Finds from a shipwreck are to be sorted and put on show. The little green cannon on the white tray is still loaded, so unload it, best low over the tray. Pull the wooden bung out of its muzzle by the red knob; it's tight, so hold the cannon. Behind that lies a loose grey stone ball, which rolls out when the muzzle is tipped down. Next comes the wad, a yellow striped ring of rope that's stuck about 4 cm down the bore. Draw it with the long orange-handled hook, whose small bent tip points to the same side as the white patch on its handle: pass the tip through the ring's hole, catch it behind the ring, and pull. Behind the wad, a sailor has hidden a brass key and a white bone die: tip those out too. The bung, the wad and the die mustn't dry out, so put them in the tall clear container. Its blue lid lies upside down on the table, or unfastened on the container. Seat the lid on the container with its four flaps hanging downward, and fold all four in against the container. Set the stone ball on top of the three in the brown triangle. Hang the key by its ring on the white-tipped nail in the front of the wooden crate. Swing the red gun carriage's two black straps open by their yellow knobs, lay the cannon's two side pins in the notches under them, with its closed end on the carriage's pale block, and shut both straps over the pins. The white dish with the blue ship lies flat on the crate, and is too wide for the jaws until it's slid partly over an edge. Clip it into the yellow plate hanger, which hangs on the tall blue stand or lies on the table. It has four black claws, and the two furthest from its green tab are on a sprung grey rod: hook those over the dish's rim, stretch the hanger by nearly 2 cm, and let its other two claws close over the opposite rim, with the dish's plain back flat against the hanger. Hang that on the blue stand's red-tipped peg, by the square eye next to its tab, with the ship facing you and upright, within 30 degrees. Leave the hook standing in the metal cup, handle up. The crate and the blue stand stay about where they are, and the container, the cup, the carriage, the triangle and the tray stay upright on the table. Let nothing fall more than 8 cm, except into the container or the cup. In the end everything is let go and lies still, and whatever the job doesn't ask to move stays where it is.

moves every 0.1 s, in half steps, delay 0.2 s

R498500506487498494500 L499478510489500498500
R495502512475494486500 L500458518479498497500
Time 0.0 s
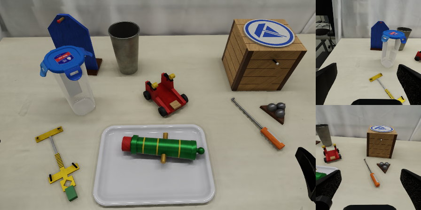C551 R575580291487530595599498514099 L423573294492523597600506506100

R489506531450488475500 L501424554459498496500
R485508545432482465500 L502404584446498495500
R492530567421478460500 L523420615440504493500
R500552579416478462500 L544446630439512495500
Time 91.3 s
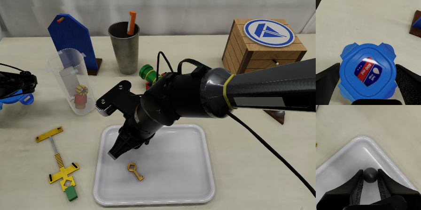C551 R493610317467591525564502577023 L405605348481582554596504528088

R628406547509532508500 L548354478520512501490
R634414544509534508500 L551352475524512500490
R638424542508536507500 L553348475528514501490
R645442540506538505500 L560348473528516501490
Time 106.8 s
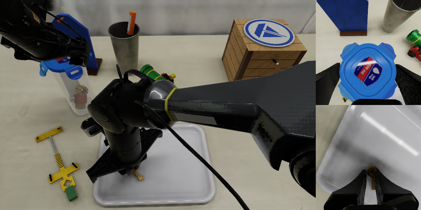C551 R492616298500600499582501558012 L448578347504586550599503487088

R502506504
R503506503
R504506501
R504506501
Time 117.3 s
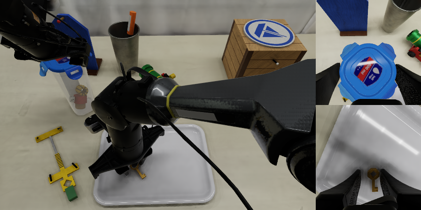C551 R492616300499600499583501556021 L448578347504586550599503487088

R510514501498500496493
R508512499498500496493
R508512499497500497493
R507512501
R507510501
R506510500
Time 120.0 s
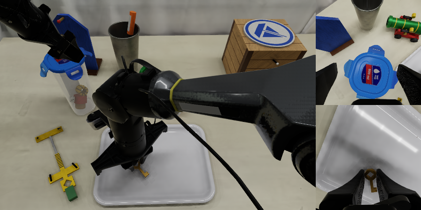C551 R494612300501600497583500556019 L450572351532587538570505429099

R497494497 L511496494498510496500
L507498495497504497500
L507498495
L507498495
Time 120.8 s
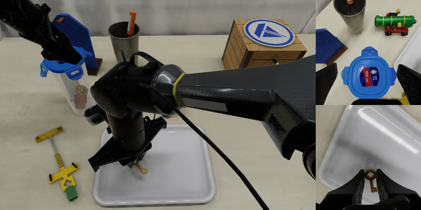C551 R494610301500600498583501556019 L451571351538586534562504421099

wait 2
R500490500 L503508500
R500480500 L503516500
R500468500 L503530500500498500500
R501460498 L503544500
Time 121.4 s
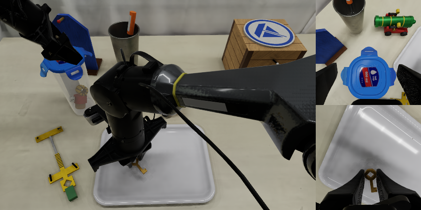C551 R493610301500600498583501556019 L451571351538586534561504421099

R515470510505502504490 L504550501
R526484522508504509490 L504550501
R561494552519512521490 L503544503
R591498584531518532490 L502542501
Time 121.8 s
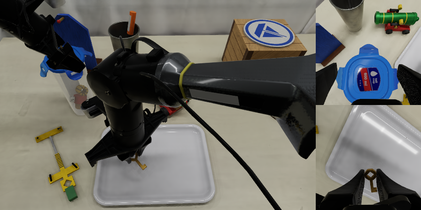C551 R494604301499600499583501556019 L452577351538586534562503422099

R613494605541522538500 L502532501
R620488612548522539500 L501520498
R625482606554524536500 L501512498
R500500500500500500500 L500500500
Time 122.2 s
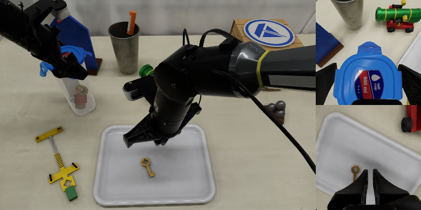C551 R510604311484598514588508547008 L452582351538586534562504422099

R500500500500500500500
R498504490
R519510506
R509506508
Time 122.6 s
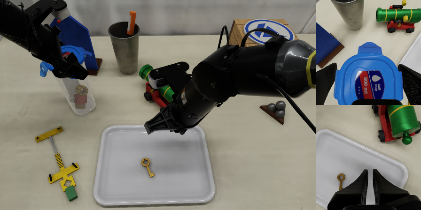C551 R516603316478595524589509544008 L452582351538586535562504422099

R503502505
R503502505
R503502505
R502502504
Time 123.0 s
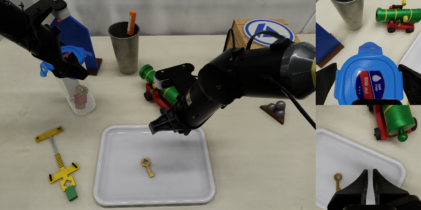C551 R517603317478594525590510542008 L452582351538586534562504422099

hold
hold
hold
hold
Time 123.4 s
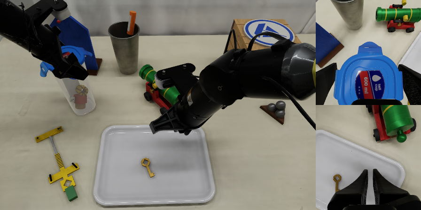C551 R517604317478594525590510542008 L452582351538586534562504422099

R489504485493500496519 L500504500501500498477
R477508472487502494519 L501508498500500500477
R450518441473504482518 L500510497500500500489
R430530413461508475510 L501512496498498499490
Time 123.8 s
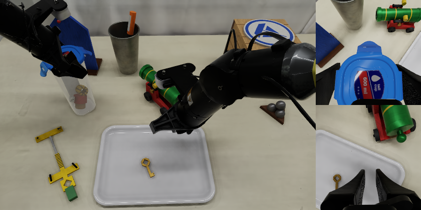C551 R517604317478594525590510542021 L452582351538586534562504422087

R428534403460510470500 L500512497500500500490
R439532402462510467500 L501512496
R461524429474508475500 L502512494
R480516453483506483500 L502512494
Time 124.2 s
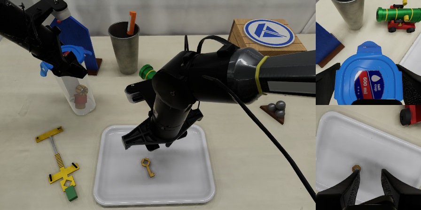C551 R506606305490599509592506540035 L452582352538586535562505422087

R494510474489504491500 L502512494
R500506487492504493500 L502512494
R501506490494504495500 L502510494
R501506490494502495500 L501510493
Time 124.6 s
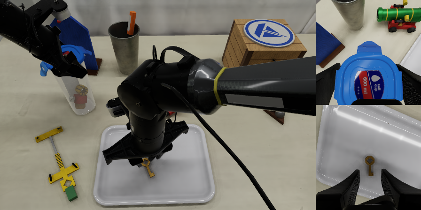C551 R501607299497600502593502538035 L452583352538586536562505422087

R501506490495502496500 L501510493
R501506490495502496500 L501510493
R501506493 L501510493
R501504496 L501510493
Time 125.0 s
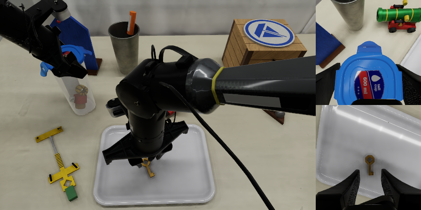C551 R501607299498600501593502537035 L452583352538585536562506422087

L502510494
L501510496
L501510493
L500510494
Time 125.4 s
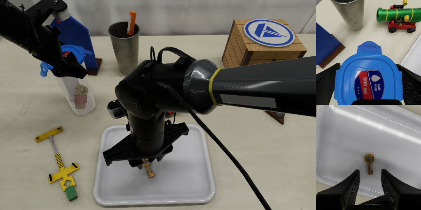C551 R501607298499600500593501536035 L452583352538585536562506422087

L501510496
L501510496
R499508507 L501508496496500499514
R497518516500502500500 L501508496496500499514
R496532523 L500506497496498499508
R494540529502504501500 L499490504
R496538526 L499472507
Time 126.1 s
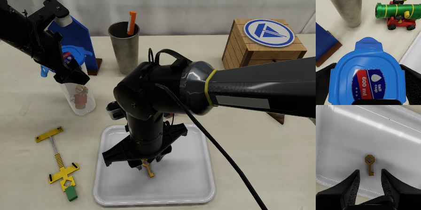C551 R501609298500600499593501536035 L452586350538586533562503421099

R495532522 L499462507
R495524515 L500440506
R495522512 L497422503
R499516510 L495422503500484506500
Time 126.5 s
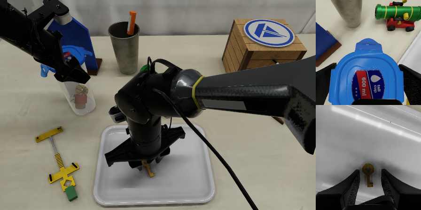C551 R501615300501600498594500535035 L452584351538586533563502422099

R501512508 L490430502494468510500
R502506507 L486454504486434517500
R503506505 L480472504483408520500
R503506505 L479482506493388520500
